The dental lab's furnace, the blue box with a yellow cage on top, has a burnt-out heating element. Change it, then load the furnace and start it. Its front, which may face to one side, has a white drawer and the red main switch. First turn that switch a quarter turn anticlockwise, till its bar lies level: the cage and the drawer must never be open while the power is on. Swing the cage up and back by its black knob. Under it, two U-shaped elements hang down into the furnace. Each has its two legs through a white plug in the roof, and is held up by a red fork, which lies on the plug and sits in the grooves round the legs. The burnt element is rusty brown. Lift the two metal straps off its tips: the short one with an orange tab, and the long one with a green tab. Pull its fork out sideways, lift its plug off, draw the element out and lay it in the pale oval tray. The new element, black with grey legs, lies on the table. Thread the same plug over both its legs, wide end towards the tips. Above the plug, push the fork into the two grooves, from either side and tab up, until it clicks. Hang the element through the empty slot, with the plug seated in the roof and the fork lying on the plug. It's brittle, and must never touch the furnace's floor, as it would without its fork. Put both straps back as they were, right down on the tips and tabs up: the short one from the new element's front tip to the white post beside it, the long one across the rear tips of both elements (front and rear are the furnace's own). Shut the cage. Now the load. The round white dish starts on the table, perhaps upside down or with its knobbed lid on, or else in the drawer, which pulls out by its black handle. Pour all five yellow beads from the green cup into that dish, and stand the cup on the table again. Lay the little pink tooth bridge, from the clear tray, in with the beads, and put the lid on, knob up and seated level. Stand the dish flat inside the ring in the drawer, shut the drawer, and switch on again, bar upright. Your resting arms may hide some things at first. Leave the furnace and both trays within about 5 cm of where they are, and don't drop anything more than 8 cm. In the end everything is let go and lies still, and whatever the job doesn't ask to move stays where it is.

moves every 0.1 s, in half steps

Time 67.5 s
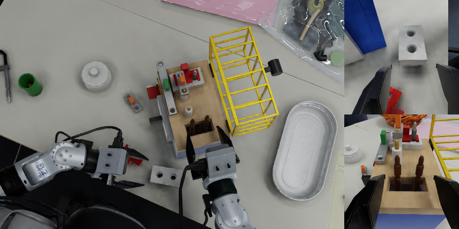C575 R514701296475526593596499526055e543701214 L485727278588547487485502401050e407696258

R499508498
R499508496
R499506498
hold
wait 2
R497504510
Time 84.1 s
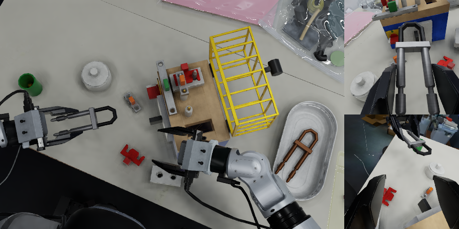C575 R490695287407529524517474595054e554678234 L455703300591533524518519404039e398682246

L558486467507542502490
L553488471507536502490
L542490475504528500490
L533492481503522501490
L527492486503518501490
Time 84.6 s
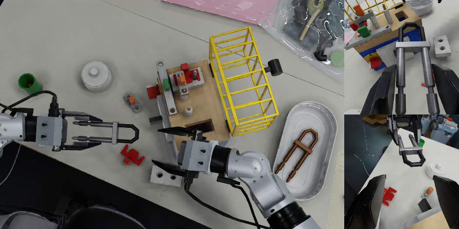C575 R490695287407529524517474595054e554678234 L465701295594534502493525403039e399682253

L524494489501514502490
L518496491500510500490
L516496492500508500490
L515494494500508500490
L515494494502508499490
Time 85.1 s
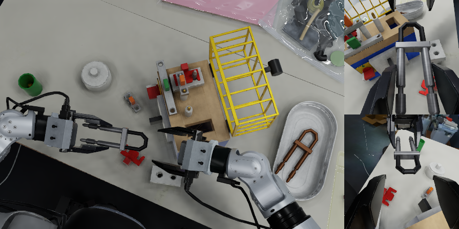C575 R490695287407529524517474595054e554678234 L469700292593535495485525404039e400682256

L514494497502508499490
L508496499
L503496501
hold
L499496503
L499496503
L500496504
L500496504
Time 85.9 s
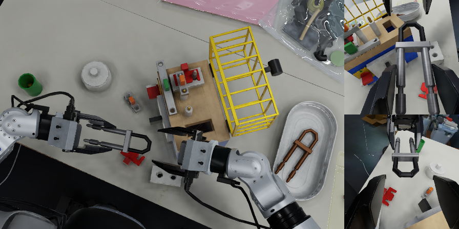C575 R490695287407529524517474595054e554678234 L471700292593536492482526405039e400682258

L499496503
hold
hold
hold
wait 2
R494502502
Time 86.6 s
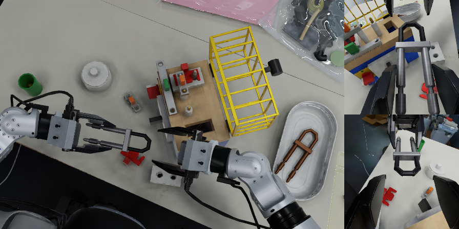C575 R490695287407529524517474595054e554678234 L471700292593535492482526405039e400682258

R488506502497500499500
R478510504
R472512506499498496500
R471514507
R474512506
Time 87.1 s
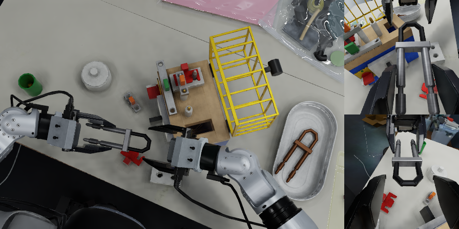C575 R485696288407528524517475595054e553680238 L471700292593535492482526405039e400682258

R479512506
R486510503
R488508502
R486508503
R484508504
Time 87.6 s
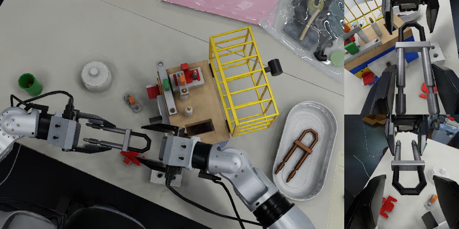C575 R482697289407529524517475595054e551681240 L471700292593535492482526405039e400682258

R484508504
R489506504
R493506505
R497504503
R499504503
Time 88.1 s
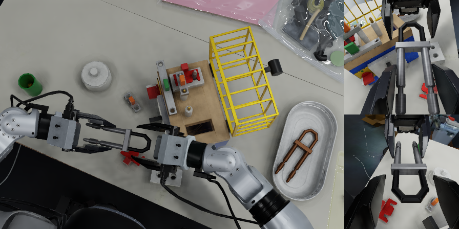C575 R480698289407529524517475595054e551682241 L471700292593535492482526405039e400682258

R498504501
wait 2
R500502500499500498460
R500502500499500498460
R500500500500500500460
R500500500500500500463
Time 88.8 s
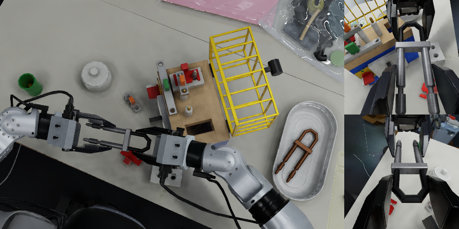C575 R480698289408530524516475595037e550681241 L471700292593535492482526405039e400682258

R500500500500500500463
R500500500500500500463
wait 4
L500500500500500500514
L500500500500500500514
L500500500500500500512
hold
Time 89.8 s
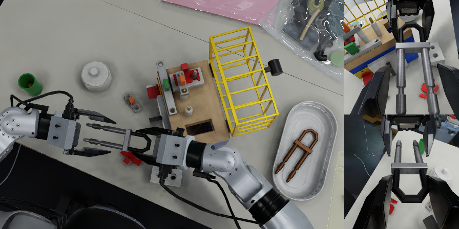C575 R480698289408530524516475596037e551682241 L471700292593535492482526405052e400682258

hold
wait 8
R506522487
R513544472502502499490
R537538473511514496490
R554520479521522494490
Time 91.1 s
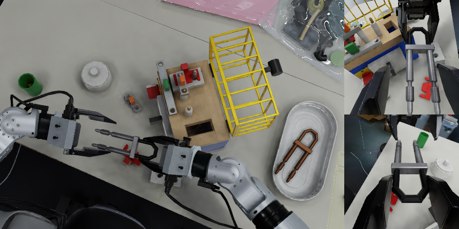C575 R483704287409530528520474594037e552683236 L471700292593535492482526405052e400682258

R553498486531524497490
R542488492537522501490
R533486496538520505490 L473490502
R528486496539518507490 L445480506
R518490495527512505490 L452480508
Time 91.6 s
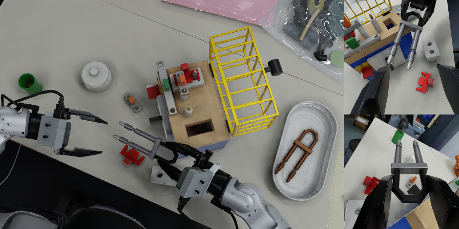C575 R494702285416518552537450578037e555683224 L465699292593536492482524405052e399681256

R520494497527512505490 L478498498499500503500
R524494495531514508490 L496522484493498505500
R525496493530514510490 L518546474488498509500
R519494493528512511490 L537560473486496509500
R517494494525512510490 L548566469487498511500
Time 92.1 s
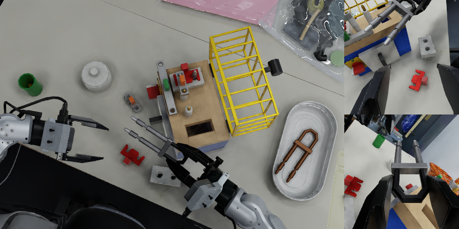C575 R498700285422501562548437561037e554687220 L468704289592538491483519403052e399681255

R510500494515508505490 L532548477490498508500
R510500492515506505490 L533550475488500509500
R510498494518508508490 L539556472488498509500
R514500491519510512490 L547564467486498509500
R510502492514506508490 L531550473488500509500
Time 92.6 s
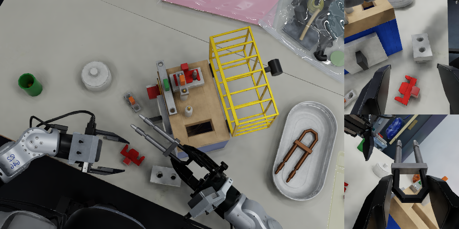C575 R501699284426487566555432549037e552690218 L476714285591541490484511402052e402686257

R508502493511506506490 L527546477490500508500
R506502493511506506490e485524489 L526542477492500507500
R503504492509506507490e483524489 L529542476492500507500
R504504494508504505490 L524536478494500507500
R504504494506502504490 L520530480494500507500
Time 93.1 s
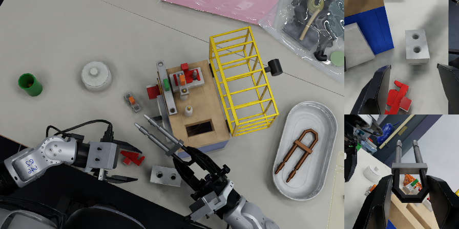C575 R502698284430477567560430539037e549695217 L482722281589545489486504401052e405692258

R502506493504502505490 L515524484496502506500
R502506493502502506490 L514518486
R500506494501502504490 L512516487497502503500
R502502493512508510490 L507512491
R503500490524512517490 L503508492
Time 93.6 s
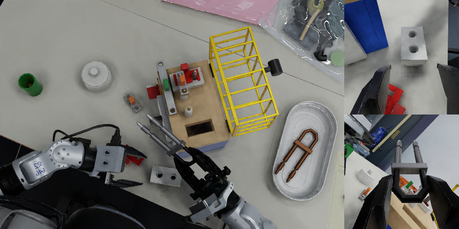C575 R503697283434467567565431530037e546698217 L484725279588547488486501401052e406694259

R498500490531514518490 L504504494
R493500492532516516490 L504502494
R493504492519510510490 L502502495
R495508493505504502490 L502502495
R498510494 L502500495
